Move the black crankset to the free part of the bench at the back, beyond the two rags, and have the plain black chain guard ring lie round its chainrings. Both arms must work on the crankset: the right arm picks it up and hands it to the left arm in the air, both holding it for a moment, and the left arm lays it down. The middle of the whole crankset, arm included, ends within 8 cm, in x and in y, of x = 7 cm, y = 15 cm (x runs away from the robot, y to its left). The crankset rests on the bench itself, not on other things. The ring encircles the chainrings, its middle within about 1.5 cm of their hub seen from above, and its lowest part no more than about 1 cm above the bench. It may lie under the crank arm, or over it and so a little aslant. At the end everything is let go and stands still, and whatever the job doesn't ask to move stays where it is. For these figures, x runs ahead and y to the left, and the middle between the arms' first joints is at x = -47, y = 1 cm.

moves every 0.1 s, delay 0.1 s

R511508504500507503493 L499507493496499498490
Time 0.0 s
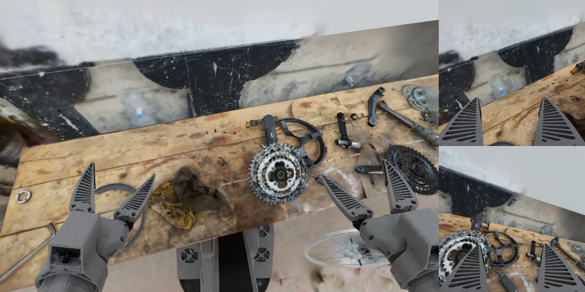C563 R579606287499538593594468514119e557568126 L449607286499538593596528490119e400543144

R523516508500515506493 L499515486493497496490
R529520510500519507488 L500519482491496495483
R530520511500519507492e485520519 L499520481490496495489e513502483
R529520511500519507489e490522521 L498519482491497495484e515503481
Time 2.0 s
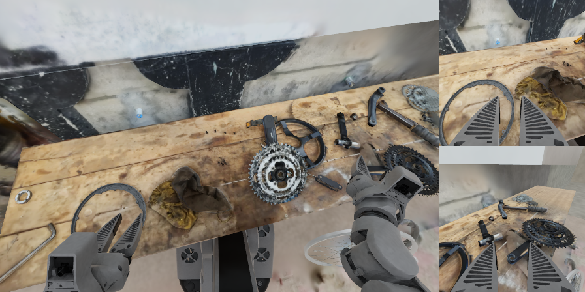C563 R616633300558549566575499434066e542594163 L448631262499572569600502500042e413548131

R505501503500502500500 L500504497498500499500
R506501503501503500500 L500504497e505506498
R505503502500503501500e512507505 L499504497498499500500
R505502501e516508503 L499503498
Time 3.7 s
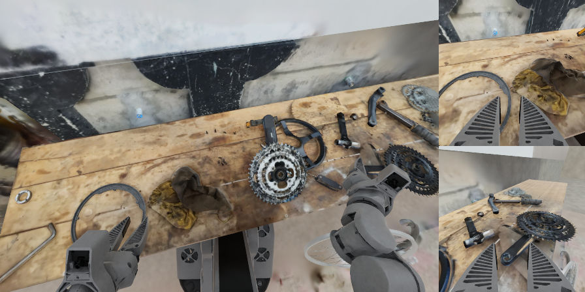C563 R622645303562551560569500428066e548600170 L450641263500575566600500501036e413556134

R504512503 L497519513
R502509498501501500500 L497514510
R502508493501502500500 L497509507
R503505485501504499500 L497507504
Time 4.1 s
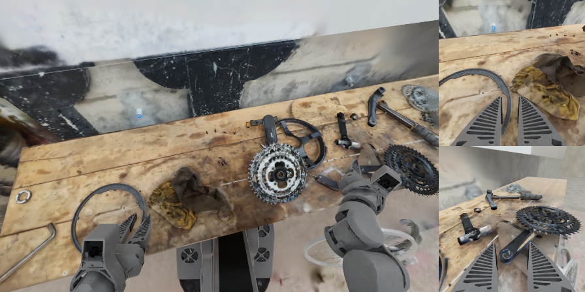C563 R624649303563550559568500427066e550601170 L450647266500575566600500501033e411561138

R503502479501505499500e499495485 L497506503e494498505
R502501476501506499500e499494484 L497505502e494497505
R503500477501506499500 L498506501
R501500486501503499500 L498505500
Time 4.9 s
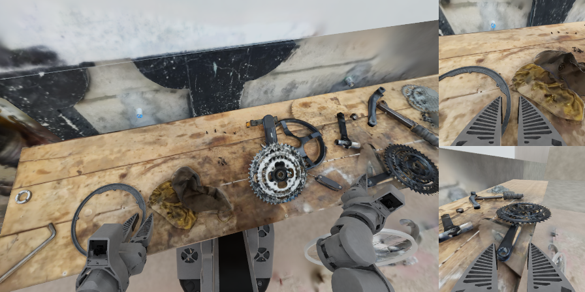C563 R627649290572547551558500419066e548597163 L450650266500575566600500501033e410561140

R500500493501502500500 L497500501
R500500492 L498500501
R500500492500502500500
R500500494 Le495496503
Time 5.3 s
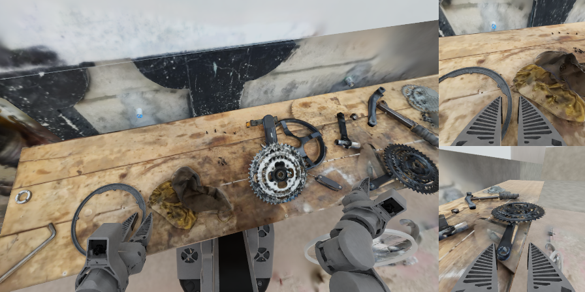C563 R628650287573547550556500417066e547596162 L450650267499574567600501501033e410561140

R500500494500502499500 Le495496503
R500500494
R500500495501502500500
R500500495
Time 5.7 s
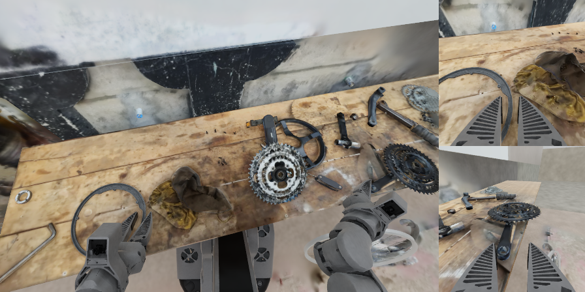C563 R629649285574546548554500416066e546596161 L449650267499574567600501501033e409560141

R499500497
R498500499
R498499499
hold
hold
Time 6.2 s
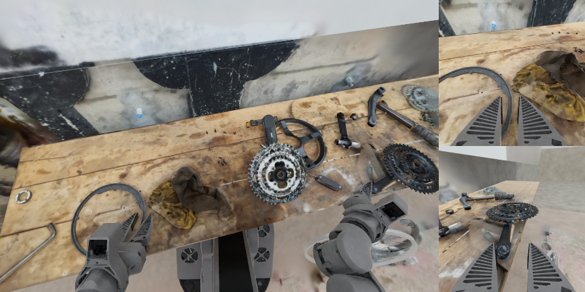C563 R628650284575546548554500416066e546596162 L450650267499574567600501501033e409560141

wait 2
R506499508501503497495
R506499508501503497495e504507512 Le500500499
R508499515502505497500
R506499511502503498495e506508514 Le500500499
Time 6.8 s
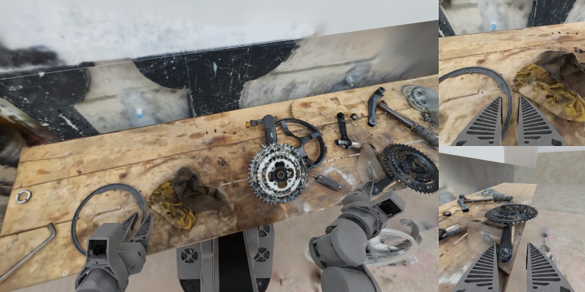C563 R630649287579543545550499413061e546598165 L450650267499574567600501501033e409560141

R509498514503504497495
R508498509502503497500e505507513 Le500500499
R511498513502504497500
R517498513502505496500
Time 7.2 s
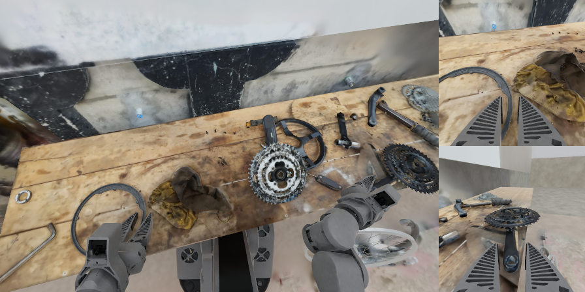C563 R633649290581540542546500411056e548600171 L450650267499574567600501501033e409560141

R519497512502504497500
R514498508501502498500
R512498507
R512499506501501499500
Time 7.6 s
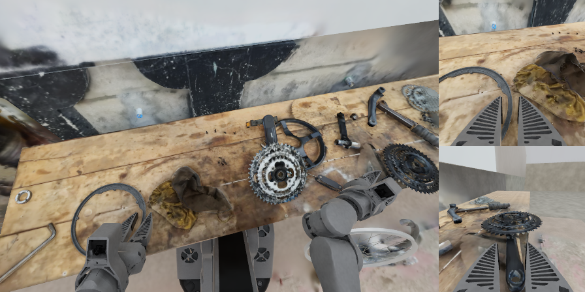C563 R638649294585536539542500409056e548602177 L450650267499574567600501501033e409560141

R510499506e497501510
R507499504e496500508
R505500503
R506501503
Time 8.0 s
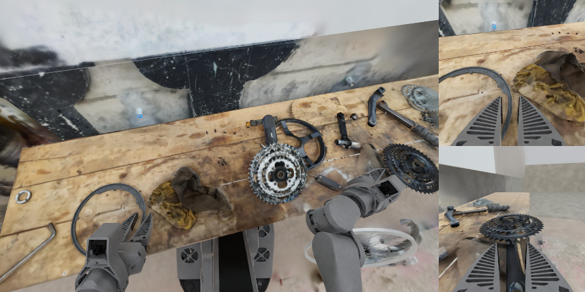C563 R641648295585535539542501409056e548603180 L450650267499574567600501501033e409560141

R506501503
R506501503
R507500503
R506500503
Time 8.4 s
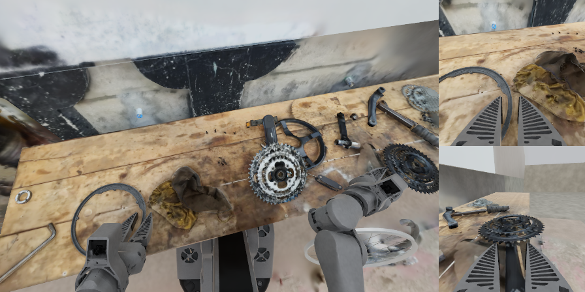C563 R643649296585535539541500409056e549603181 L450650267499574567600501501033e409560141

R504500502
R502501502
R502501501
R502501501
hold
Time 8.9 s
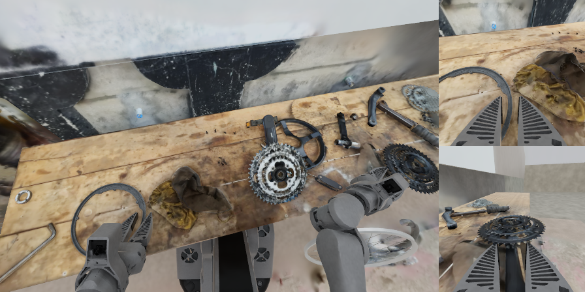C563 R644649296585535539542500409056e549603181 L450650267499574567600501501033e409560141

hold
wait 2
R500500500500500500460 L500500500500500500467
R500500500500500500460 L500500500500500500467
R500500500500500500463 L499499500500500500487
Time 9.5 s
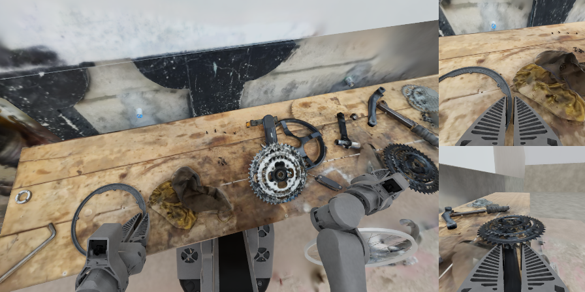C563 R644649297585535539542500409033e549603181 L450650267499574567600501501008e409560141

R500500500500500500467 L500499500500500500493
R500500500500500500467 L501500500500500499493
R500500500500500500467 L502500500500500499493
hold
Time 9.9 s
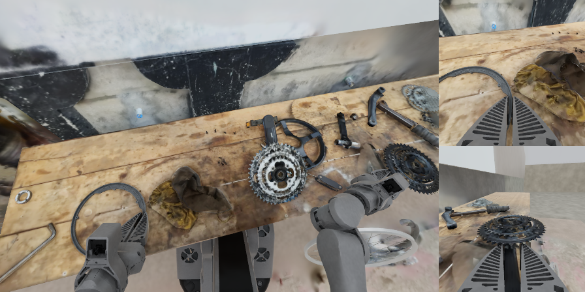C563 R644649297585535539542500409033e549603181 L449650267499574567600501500008e409560141

hold
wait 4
R499481500 L504478507
R498463499 L509457513
R490451496501494499490 L518454525501504501493
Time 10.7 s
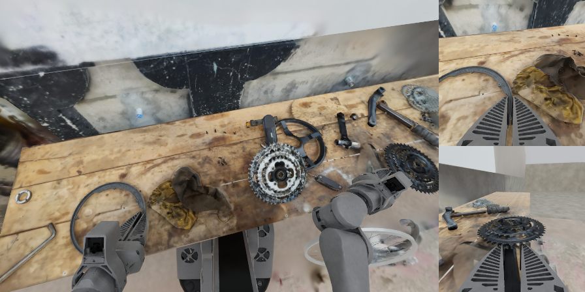C563 R644643297585536539542500409033e549603178 L451643268499575566600499502008e409564144

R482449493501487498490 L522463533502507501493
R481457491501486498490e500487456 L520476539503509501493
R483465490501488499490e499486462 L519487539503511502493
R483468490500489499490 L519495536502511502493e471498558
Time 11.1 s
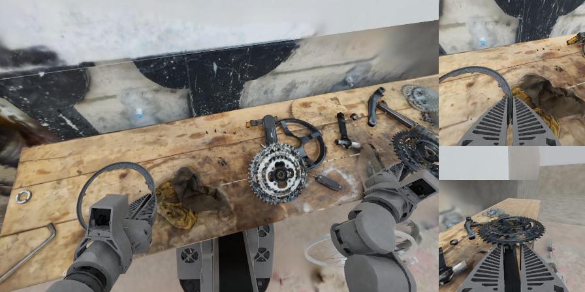C563 R637628295578535552556500417033e550600167 L460634278506575566600499492007e407574156

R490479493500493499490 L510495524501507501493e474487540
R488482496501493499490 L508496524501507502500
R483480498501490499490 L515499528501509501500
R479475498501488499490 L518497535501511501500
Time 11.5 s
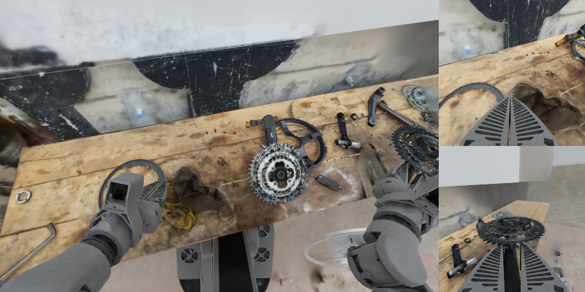C563 R631620293571534562566500424033e552596158 L466634288514575565598499480000e400573172

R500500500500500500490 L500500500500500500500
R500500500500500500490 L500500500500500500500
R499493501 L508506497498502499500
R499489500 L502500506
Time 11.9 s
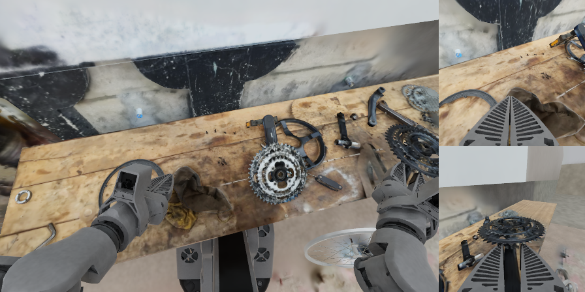C563 R628618293567535566570500429033e554595154 L470634292518575564597498475000e398574179

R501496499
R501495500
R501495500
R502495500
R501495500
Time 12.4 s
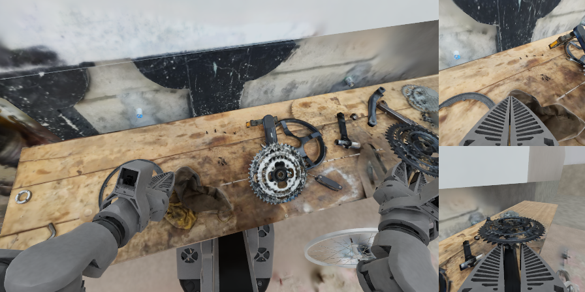C563 R628618293567535566570500429033e554594153 L470634292518575564597498475000e398574180

R501496500
R501498500
hold
hold
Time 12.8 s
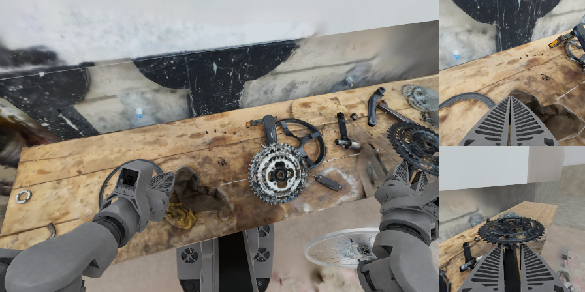C563 R628617293567534566570500429033e554594153 L470634292518575564597498475000e398573180

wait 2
L485500501500502500514
L470499502500504500509
L465504498499504501507e487467477
L466507496499504501508e488465480
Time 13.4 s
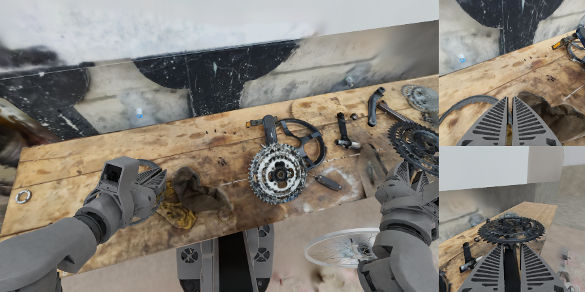C563 R628617293567534566570500429033e554594153 L460633294520574564596499471008e396567174

L465505498499504501508
L466505497499504500506
L465504499499504500511
L465504499499504500510
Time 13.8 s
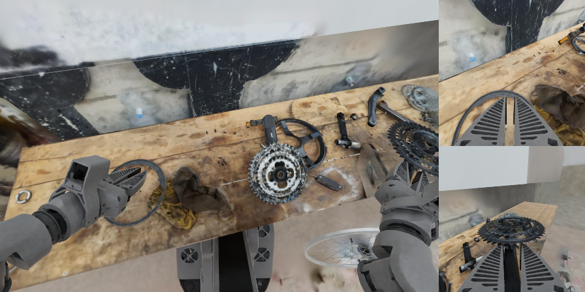C563 R628617293567534566570500429033e554594153 L446633294524575562594500465019e393556168

L465502501500504500506
L466502501500504500510
L465502501500504500509
L467502501500504501506
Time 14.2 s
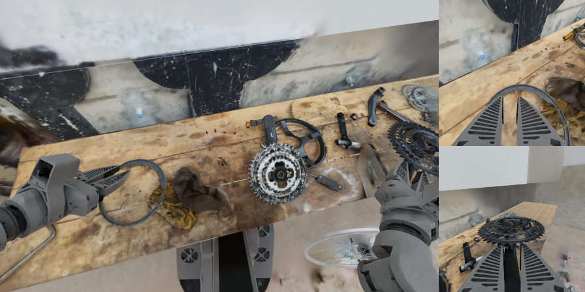C563 R628617293567534566570500429033e554594153 L434634295527575561592500460030e392550165

L479502500
L484501501500502500510
L483499502501502500509
L482499502501502501505
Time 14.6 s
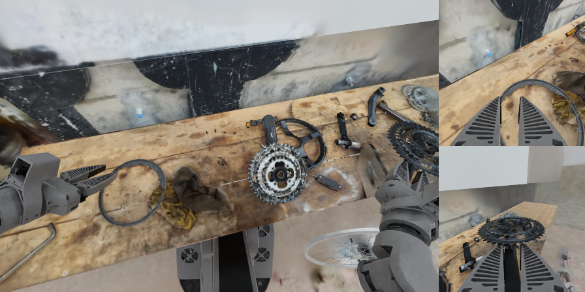C563 R628617293567534566570500429033e554594153 L425634295529575560590500457038e391546164

L486499501
L489499502501502500500
L491499502
L492499501
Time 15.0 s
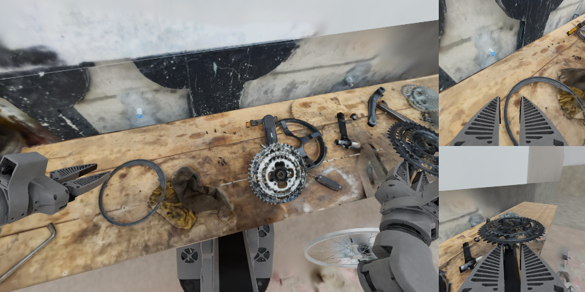C563 R628617293567534566570500429033e554594153 L419634295530574560589500455040e391544164

L494499501
L494499501500501501500
L494498502
L494499502
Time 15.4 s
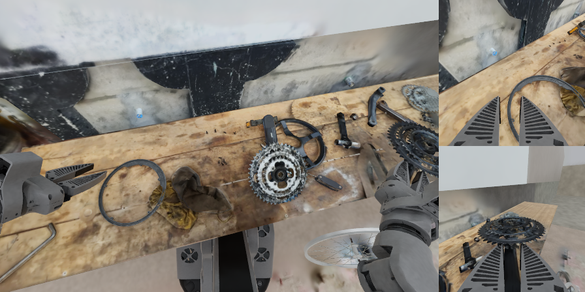C563 R628617293567534566570500429033e554594153 L417634295530575559589500454040e390544165

L495499501
L497499501
L499499501
hold
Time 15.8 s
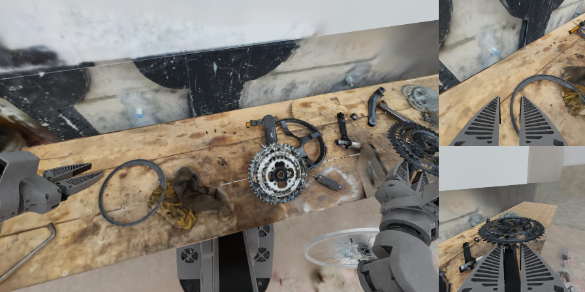C563 R628617293567534566570500429033e554594153 L416634296530575559589500454040e390543165

hold
hold
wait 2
L502512502499501498495
L503522504499501496495
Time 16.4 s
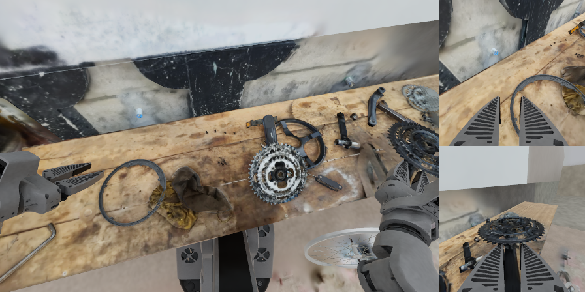C563 R628617293567534566570500429033e554594153 L416636295531575558589499454039e390544166

L500517505499500497500
L499512506499500498493
L502513505499500497493
L502511505500500497500
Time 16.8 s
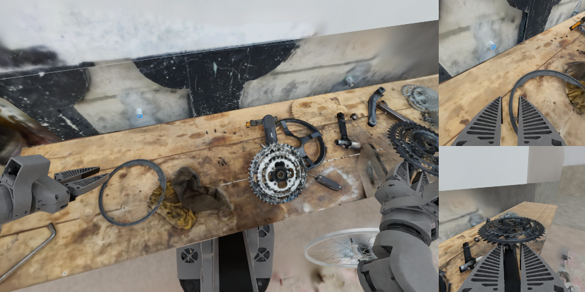C563 R628617293567534566570500429033e554594153 L416643296534575557588495453030e389545170

L502508504500500497500
L502504503
L502503503
L502504502
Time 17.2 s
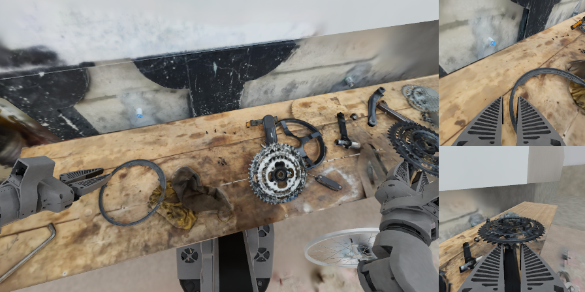C563 R628617293567534566570500429033e554594153 L417647297536574556588493453028e389546172

L501504502
L501503502
L501503502
L500504502
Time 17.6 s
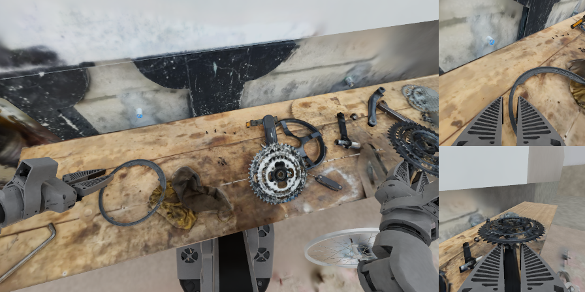C563 R628617293567534566570500429033e554594153 L417649297536574556588493453028e389547173

L500504502
L499502501
hold
hold
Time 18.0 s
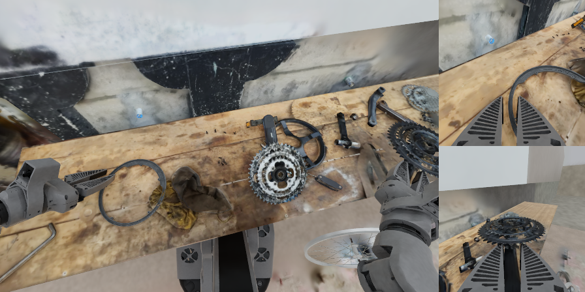C563 R628617293567534566570500429033e554594153 L417650297536574557588492453028e389547173

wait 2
L500501501500500500488
L500502501500500500488
L500501501500500500478
L500501500500500500485
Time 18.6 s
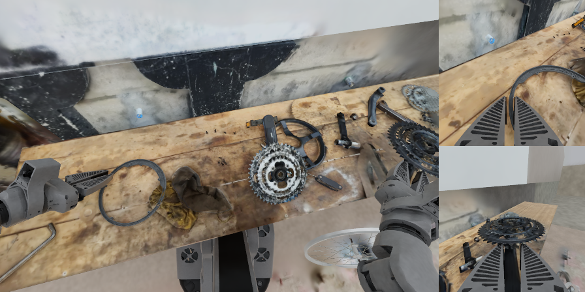C563 R628617293567534566570500429033e554594153 L417650298536574557588492453007e389547173

L500501500500500500493
L500500500500500500493
L500500500500500500494
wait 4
L500496500
L500492500
L502488499
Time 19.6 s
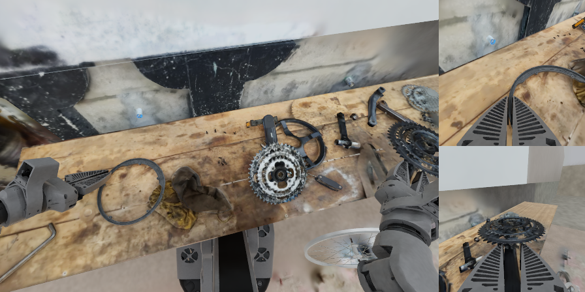C563 R628617293567534566570500429033e554594153 L416649298536574557588493453007e389547173

L504486498
L505481499
L505478500
L505487499
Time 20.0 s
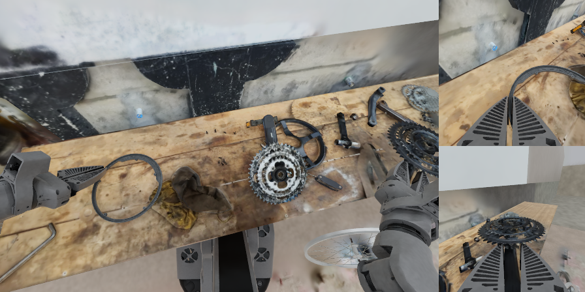C563 R628617293567534566570500429033e554594153 L416640299535574558588494454007e389545172

L505497497
L504501497
L504500498
L504500498
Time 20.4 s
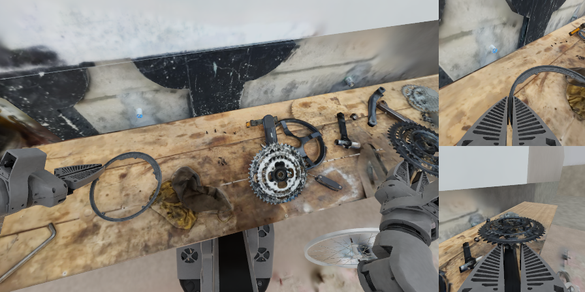C563 R628617293567534566570500429033e554594153 L416640299536574557588493453007e389545172

L504500498
L503500498
hold
hold
hold
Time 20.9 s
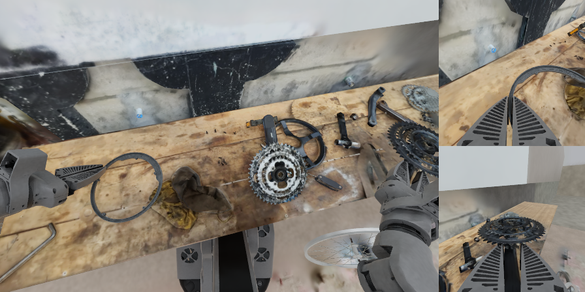C563 R628617293567534566570500429033e555594152 L417640299536574557588493453007e389544173

R490498502500496500490 L506489509
R479496504500491500490 L512479518
R474494505501489500490 L514473525
R475494504500490500490 L515482529501497502494
R474495504500490500490 L517490533502495503494
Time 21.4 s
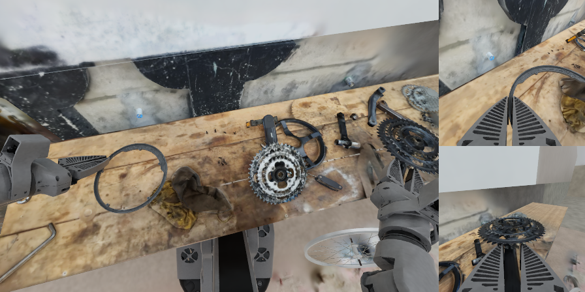C563 R620615294558533574579500438033e558591147 L423633306535574557589492455007e388543178

R473496504500489500490 L519492534502495504494
R483498502500493501490 L511491524502497503494
R484496502500494501490 L510491525502497503494
R480495503501492500490 L515498528501496502494e501505527
